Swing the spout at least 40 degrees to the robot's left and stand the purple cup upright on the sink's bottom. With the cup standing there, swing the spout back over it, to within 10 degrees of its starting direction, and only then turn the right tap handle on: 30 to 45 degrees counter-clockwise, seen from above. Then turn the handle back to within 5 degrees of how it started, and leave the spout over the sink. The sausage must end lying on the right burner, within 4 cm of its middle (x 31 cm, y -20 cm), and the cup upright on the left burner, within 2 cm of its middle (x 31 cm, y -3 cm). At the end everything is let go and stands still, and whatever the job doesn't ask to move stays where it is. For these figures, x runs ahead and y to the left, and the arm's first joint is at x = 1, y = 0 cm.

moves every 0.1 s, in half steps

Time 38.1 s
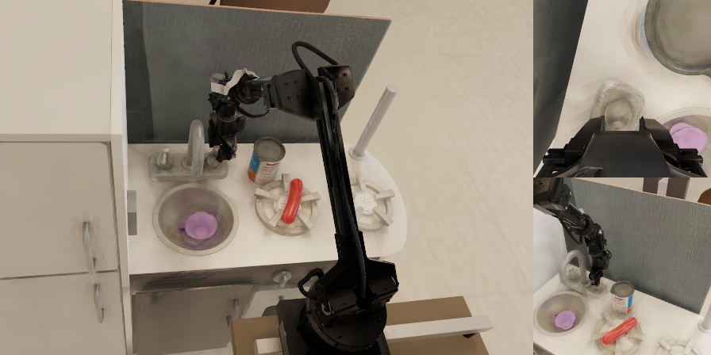C551 R514678400500600499451501587036

R491502498
R493500499
R496502499
R494500498
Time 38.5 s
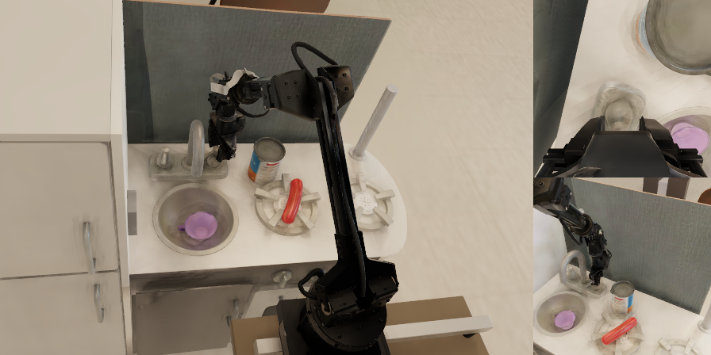C551 R514678401500600499452500588036

hold
R497500498
hold
hold
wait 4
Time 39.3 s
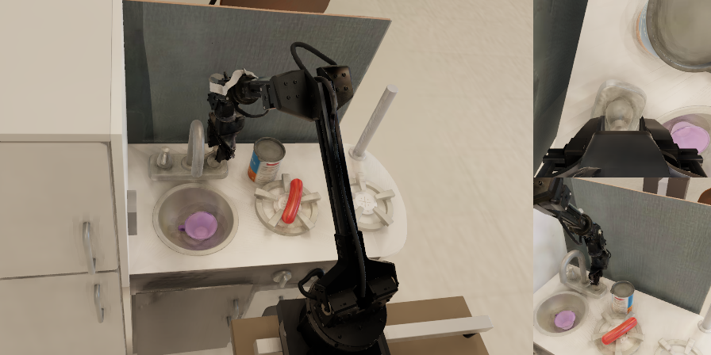C551 R514678400500600499452500588036

R501500498500500500473
R501500498500500500473
R500500500500500500486
R501500498498500499493
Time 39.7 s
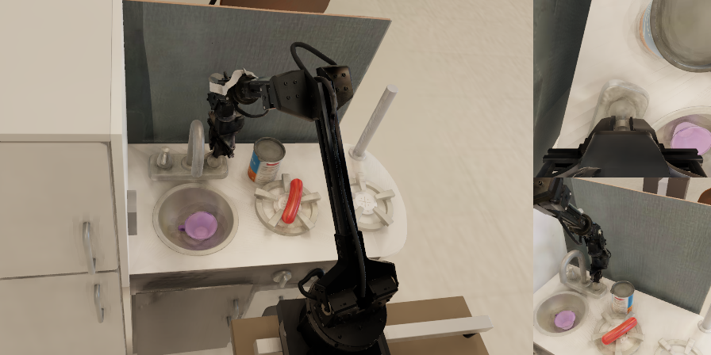C551 R513678401499600501452499588017

R498500499498500499493
R501500498498500499493
R501500498500488500490
R501502498498476499490
R500500500501456498490
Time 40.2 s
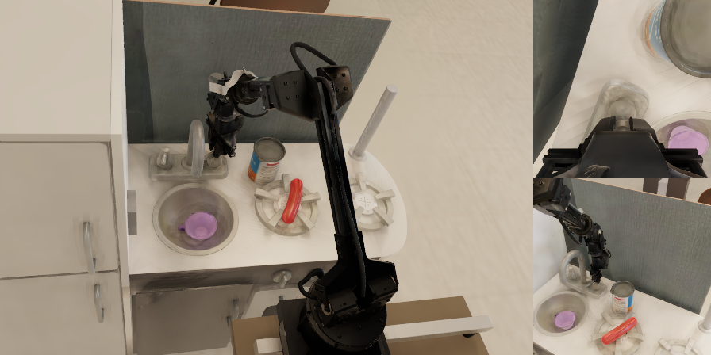C551 R513678401499600501442499581017

R501500498501442498490
R500500500498438499490
R501502498498438499490
R501500498500454500490
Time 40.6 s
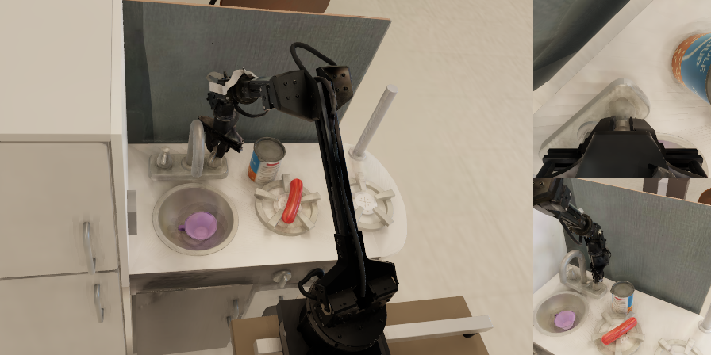C551 R513678401499600501413499549017

R501500498498468499490
R501500498498484499490
hold
hold
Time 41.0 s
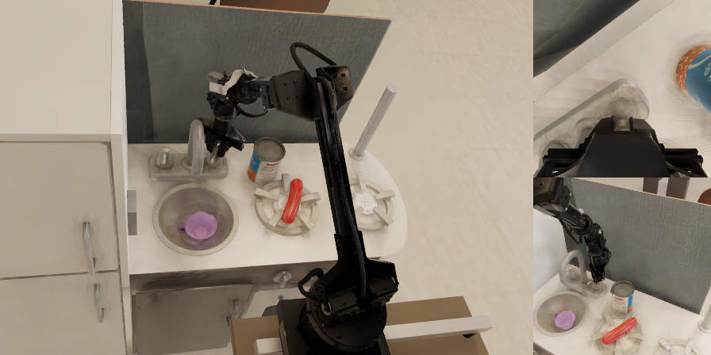C551 R513678401499600500408499540017

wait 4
R500500500500510500490
R501500498500522500490
R500500500500544500490
R503500500500560500490
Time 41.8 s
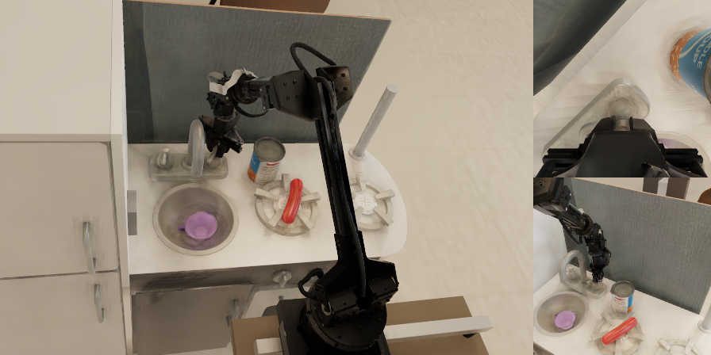C551 R513678401499600500420499560017

R501500498500560500490
R500500500500560500490
R500502500500546500490
R500500500503532500490
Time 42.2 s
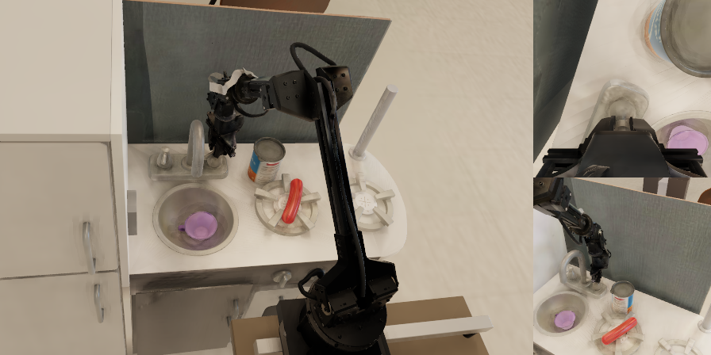C551 R513678401499600500449500586017

R500500500503518500490
hold
hold
hold
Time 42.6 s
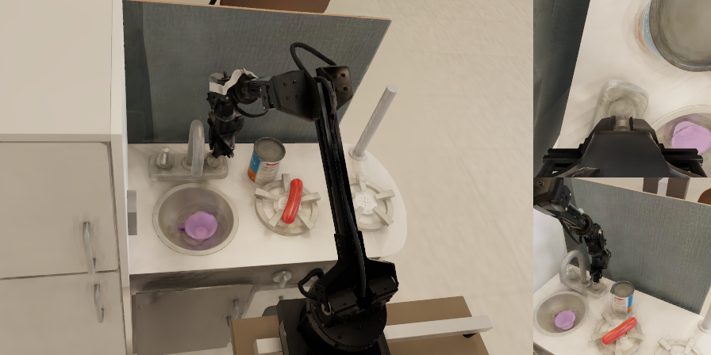C551 R513678401499600500453500588017

R500502500500502500514
R500502500500500500511
R500502500500500500507
R499498504
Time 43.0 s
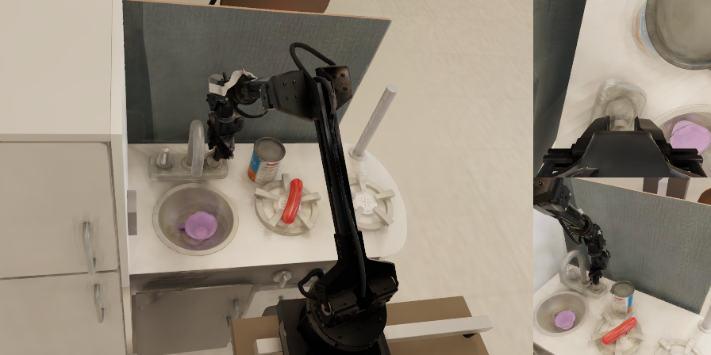C551 R513678400500600499453500588027

R499498504
R500498503
R500482503502500501508
R500464503502500501508
R512446494498494499505
R522424492500488500500
